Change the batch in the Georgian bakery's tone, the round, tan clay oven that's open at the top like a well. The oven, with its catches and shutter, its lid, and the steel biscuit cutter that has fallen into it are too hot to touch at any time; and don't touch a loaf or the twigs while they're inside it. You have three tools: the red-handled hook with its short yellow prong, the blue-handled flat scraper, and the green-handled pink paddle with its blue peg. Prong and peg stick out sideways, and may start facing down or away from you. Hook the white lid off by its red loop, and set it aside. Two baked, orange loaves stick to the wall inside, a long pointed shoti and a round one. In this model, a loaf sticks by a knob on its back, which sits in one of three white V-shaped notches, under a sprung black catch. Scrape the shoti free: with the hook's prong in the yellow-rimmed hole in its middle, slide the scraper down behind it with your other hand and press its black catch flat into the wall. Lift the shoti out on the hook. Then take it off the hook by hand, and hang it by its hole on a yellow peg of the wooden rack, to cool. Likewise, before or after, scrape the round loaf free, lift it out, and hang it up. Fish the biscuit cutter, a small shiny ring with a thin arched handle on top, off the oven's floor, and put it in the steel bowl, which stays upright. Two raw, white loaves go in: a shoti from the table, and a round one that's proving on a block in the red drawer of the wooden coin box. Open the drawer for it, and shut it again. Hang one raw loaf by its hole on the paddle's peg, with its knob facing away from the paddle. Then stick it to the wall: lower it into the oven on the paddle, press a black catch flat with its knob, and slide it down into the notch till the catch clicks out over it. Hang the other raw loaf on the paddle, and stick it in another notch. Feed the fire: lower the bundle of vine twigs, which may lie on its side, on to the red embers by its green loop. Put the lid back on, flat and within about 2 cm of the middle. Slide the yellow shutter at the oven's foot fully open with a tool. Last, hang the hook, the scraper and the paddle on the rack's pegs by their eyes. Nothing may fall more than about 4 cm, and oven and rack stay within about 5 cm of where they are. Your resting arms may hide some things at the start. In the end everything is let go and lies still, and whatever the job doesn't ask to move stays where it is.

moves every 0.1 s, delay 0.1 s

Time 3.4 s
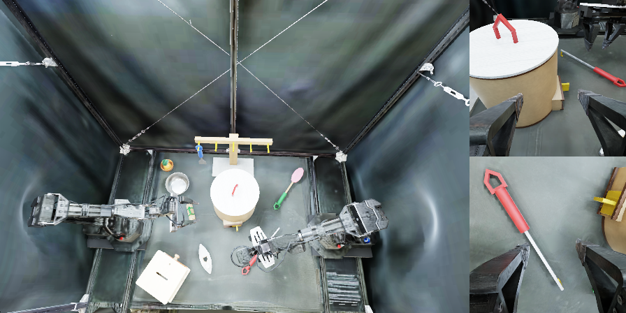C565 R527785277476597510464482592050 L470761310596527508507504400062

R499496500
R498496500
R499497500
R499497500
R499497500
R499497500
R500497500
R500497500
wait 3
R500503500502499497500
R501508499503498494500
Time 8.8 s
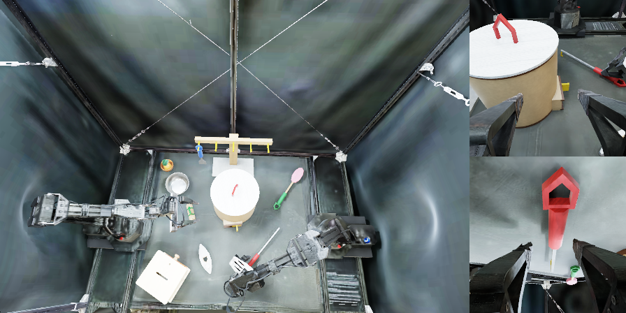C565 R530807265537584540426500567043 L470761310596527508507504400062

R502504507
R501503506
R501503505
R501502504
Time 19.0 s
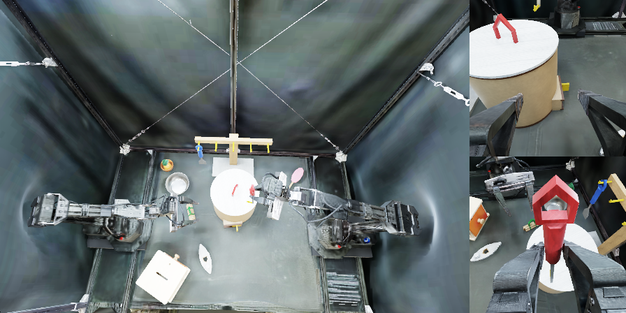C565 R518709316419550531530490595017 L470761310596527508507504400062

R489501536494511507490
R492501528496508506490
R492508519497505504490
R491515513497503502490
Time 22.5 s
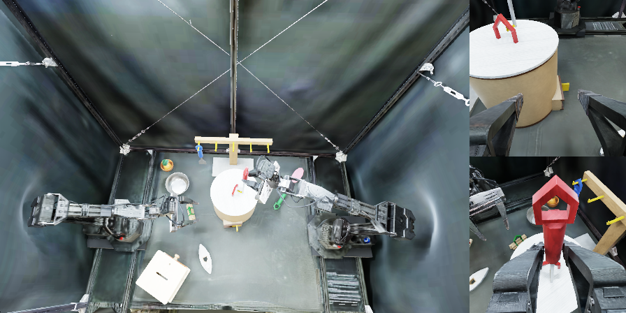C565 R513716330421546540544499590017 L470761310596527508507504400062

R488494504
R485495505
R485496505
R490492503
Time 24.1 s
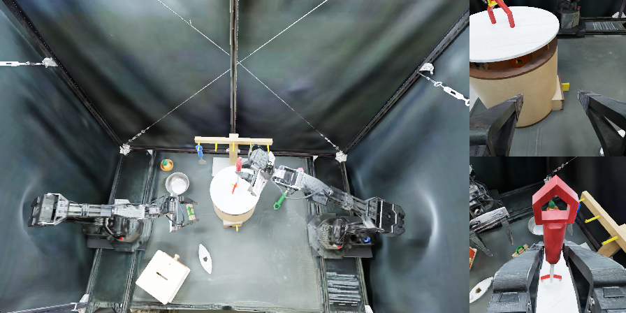C565 R507702332421547539545500590017 L470761310596527508507504400062

R502498499
R502498498
R502498498
R502498498
R502498498
R502497498
R502497497
R502497498
R502497498
R502497498
R502497498
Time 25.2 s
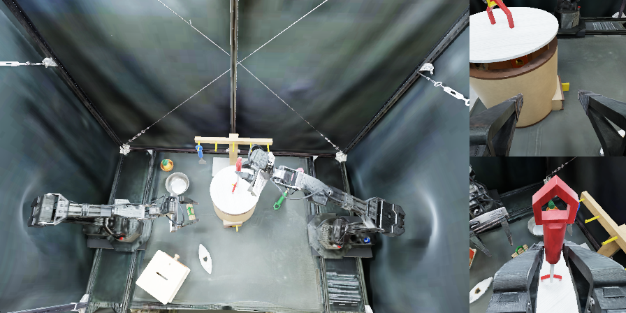C565 R507702332421546540545499589017 L470761310596527508507504400062

R501499498
R500499498
R500500499
hold
R504497489501496500490 L501497507501497502500
R507495477500492499490 L501493514501495504500
R510494466500488500490 L502489523501493507495
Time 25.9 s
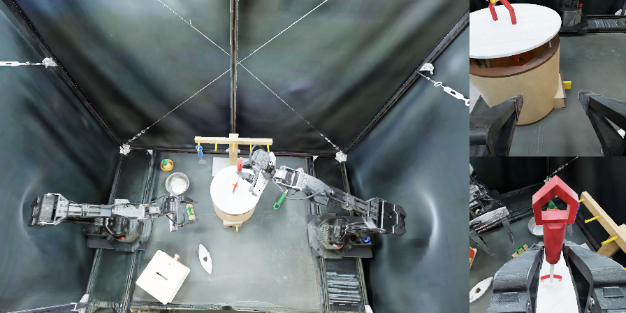C565 R508701330420546538542499591017 L470762312595530510509505401062

R512497458500485499490 L501488530501491509495
R510499464500487500490 L501489527502492508500
R510502464500487499490 L499489531501493509495
R510505462500486499490 L498489536501494511495
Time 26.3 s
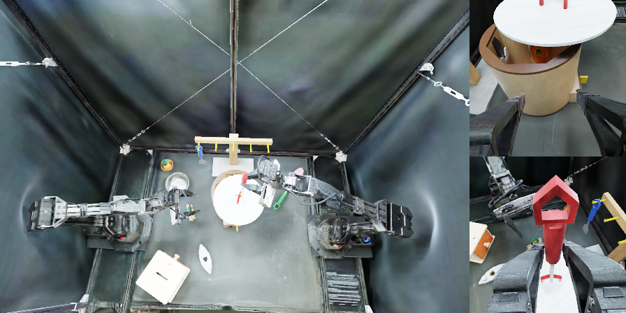C565 R512700318415546525528498596017 L470759321590540519517508402055

R511504460500485499490 L497490540500494511500
R511504460499485499490 L496489540496495509495
R511504460499484499490 L495488540495496507500
R510504459499484499490 L494489540496497506500
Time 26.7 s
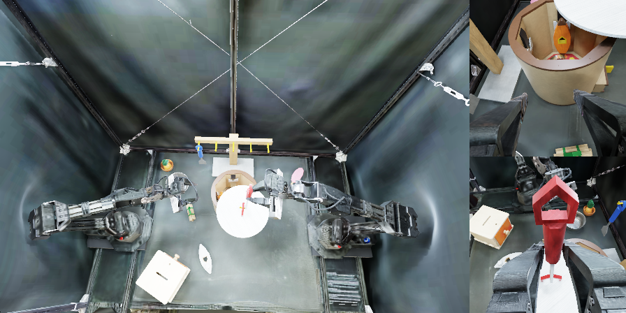C565 R516700304412546510510498599017 L468758335582553524520513403049

R510504459499484499490 L492489540496499504500
R511504458499484499490 L490490540496502503500
R511504459499485498490 L489490541496502502500
R512505461499485498490 L487492539496502500493
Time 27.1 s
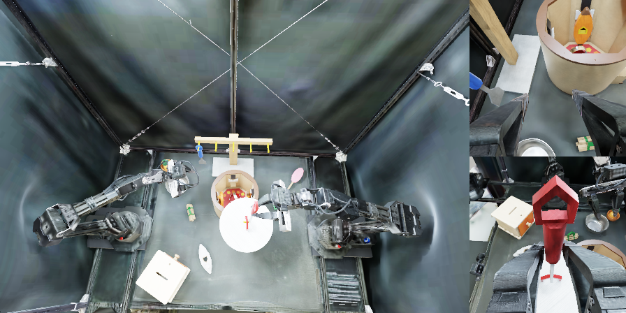C565 R520700291411546494492498600017 L464757349578559522519511402049

R511507463500484498490 L487493538497503498493
R511509465500485498490 L486493538498504498500
R511513468499485499490 L488492539498505496500
R511518469499485499490 L491492540498507494500
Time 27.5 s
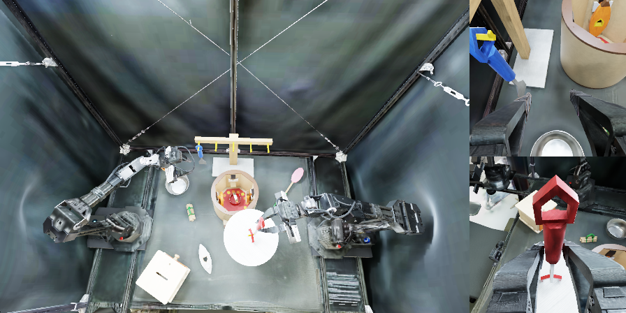C565 R524702279414546479475497597017 L459757363578560516513509401042

R508517478499489499490 L495492531499506494500
R506525483498490499490 L502492527499506493500
R505534485498489499490 L509491524499508491500
R504535488498490498490 L510491522499508492500
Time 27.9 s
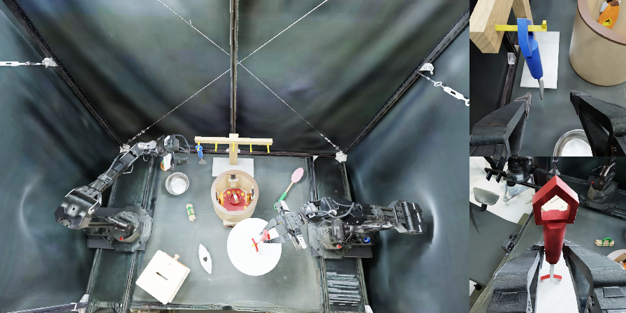C565 R527710272418546467461496592017 L459758373582556508505506400042

R503537491498492498490 L509491516500507493500
R503539490498492498490 L510490510500506494500
R504543490498491498490 L511490507500506494500
R504543490497491498490 L507490505501503495500
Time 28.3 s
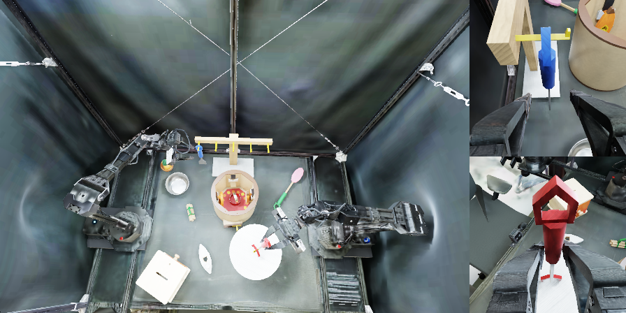C565 R529723269422547458451496587017 L462758377586552500498504400042

R504542490497492498490 L504490503501501497500
R504543490497493497490 L502490503
R502532492497495497490 L502491502
R504530490497495497490 L502492501
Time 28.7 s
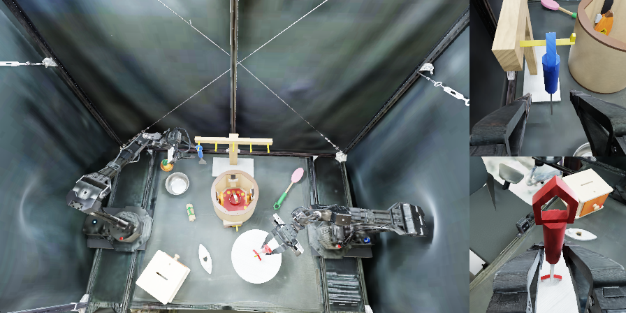C565 R531736266427548451443497582017 L463758378586551499497504400042

R505528489498494498490 L501493499
R506529489498494498490 L501493499
R505524489497495497490 L501494498
R504518490497496497490 L502493499
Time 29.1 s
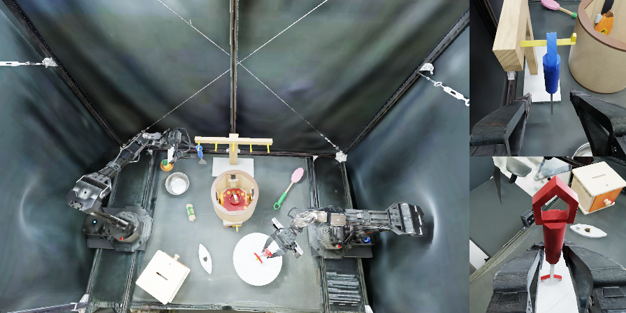C565 R533744264430548447439497579017 L463758378586551500497504400042

R503515491498496498490 L501494498
R503514492498497498490 L501494498
R504514492498497498490 L501494498
R503512493498497498490 L501494498
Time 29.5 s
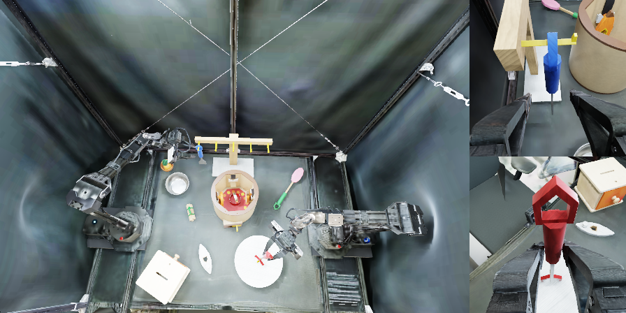C565 R534748263431548445437498577017 L463758378586551500498504400042

R503512493498497498490 L501494498
R502510494498498498490 L501493498
R501507495498498498490 L501494498
R501504495498498498490 L500494498
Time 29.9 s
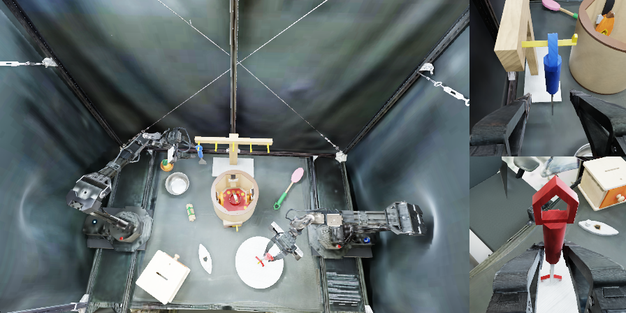C565 R534750262432548444436497577017 L463757378586550500498504400042

R501502496498499499490 L501494498
R501499497 L500494498
R501499497 L500494498
R501500497 L500494498
R501501497 L501494498
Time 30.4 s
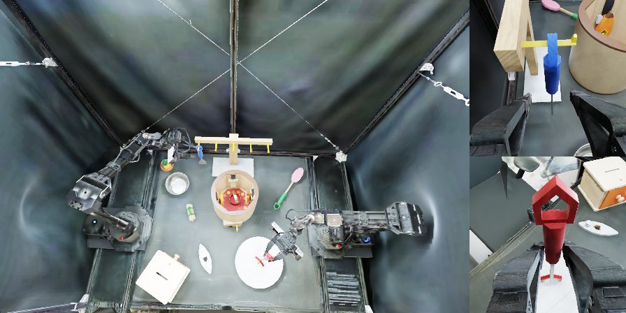C565 R535750262432547444436497576017 L463757378587550500497504400042

R501501497 L501495498
R501501497 L500495499
R501501497 L500495499
R500501497 L500496499
R500501497 L501496498
R501502497 L501496498
R501502497 L500496499
R500501497 L500496499
R500501497 L500496499
R500501497 L500496499
R500501497 L500496499
R500501497 L500497499
R500500497
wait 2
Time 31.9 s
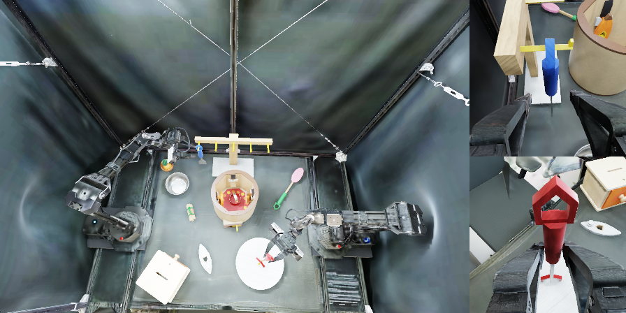C565 R535750261433548443435499576017 L463756377587550500497504400042

hold
R500506497
R500511496499499501490
R500516497
R501520498
R501519499
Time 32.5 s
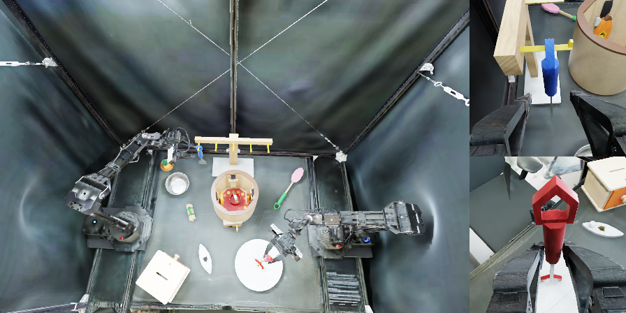C565 R534754261432546442434498576017 L463756377587549500497504400042

R501518499
R502517499
R502516499
R502514499
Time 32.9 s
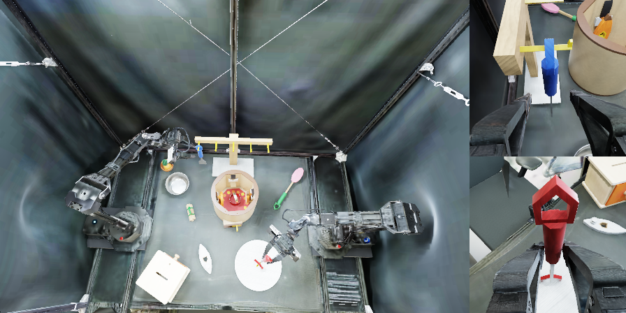C565 R534758261432546443435498576017 L463756377587549500497504400042

R502513499
R502513499
R503513499
R503511499
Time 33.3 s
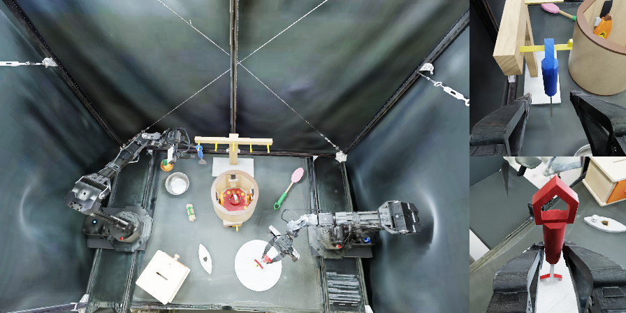C565 R534761261432546443435499576017 L463756377587549500497504400042

R503507499
R503505499
R503503500
R503502501
R503502501
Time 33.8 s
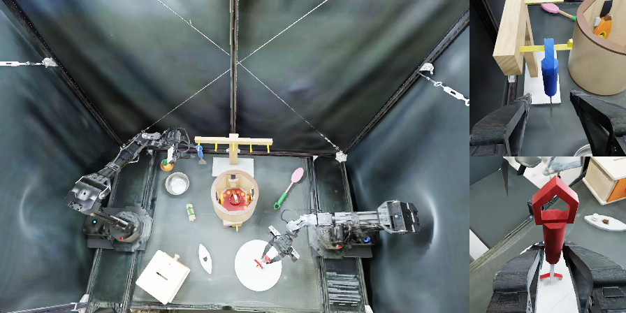C565 R534762261432546442435499576017 L463756377587549500497504400042

R502502500
R502501500
R502501500
R501501501
hold
R502502500
hold
R502502500
R502501500
R502502500
R501502500
R501502501
R501502500
R506502505 L500502497498498500500
R511503509501500500490 L499504495497495500500
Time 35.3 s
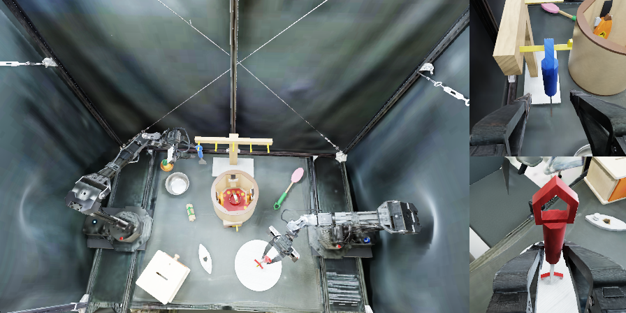C565 R535762261433546442434499575017 L463756377587549500498504400042

R514504513 L498504495498488499500
R515505513 L498503496499484498500
R510496511 L499503494500481498500
R506488509501500501490 L499504494500479498500
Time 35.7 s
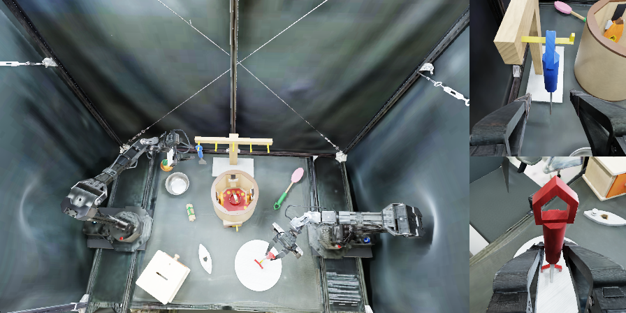C565 R539762265432546443435498576017 L461757377586548515515503401042

R503478506 L499505493500478498500
R501470505 L498507492500479499500
R501471504 L498507492500479499500
R501475504 L498506492500479498500
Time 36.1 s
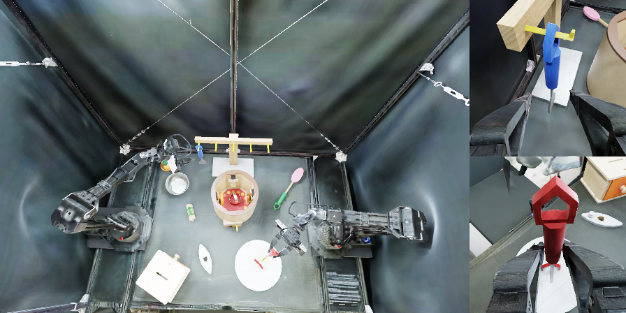C565 R540754266432546443435498576017 L460758375581546538541503409042

R500484503 L499506493500478498500
R499492502 L500506493500478499500
R500499501 L502505494499478500500
R500503501500500499490 L502505494499478500500
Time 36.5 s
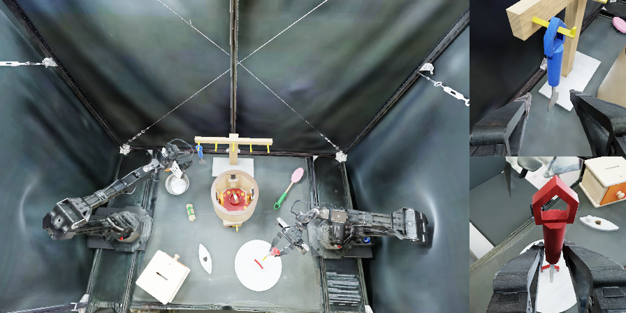C565 R540750266432546443435498576017 L460758373569543558564502423042

R500503501 L503503494499478501500
R500502501 L505500494499479502500
R500502501 L506499494498479502500
R500502501 L506497493498479502500
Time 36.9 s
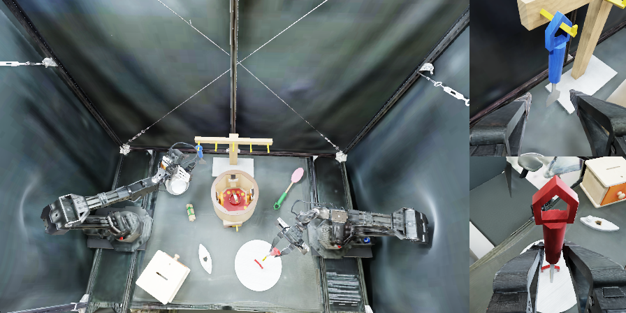C565 R541750266432546442434498575017 L460759371550545573582501443042

R499502502 L507496493499479501500
R499502502 L509495494499478501500
R499502502 L512495497500478501500
R499502502 L514495498500479501500
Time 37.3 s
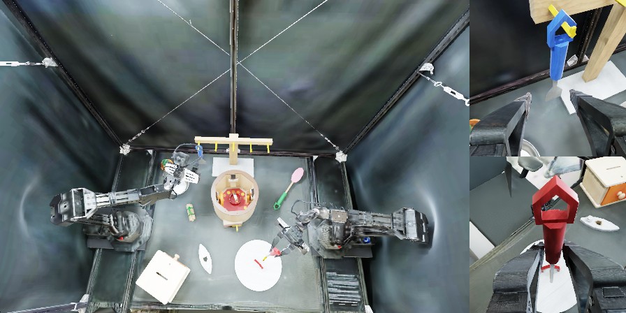C565 R541750266432546442434498575017 L462758368528549583595500468042

R499502502 L515495502500481501500
R500502501 L514496504501485501500
L513496505501488501500
L511496503501493500500
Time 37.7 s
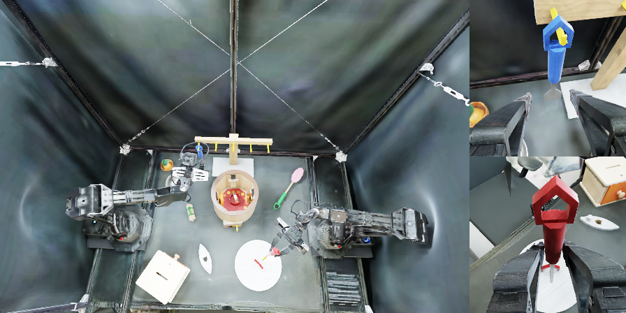C565 R540750266432546442434498575017 L465758369510550586599502488042

L510496503502495500500
L510497504502495500500
L510497504502495500500
L508496503502497500500
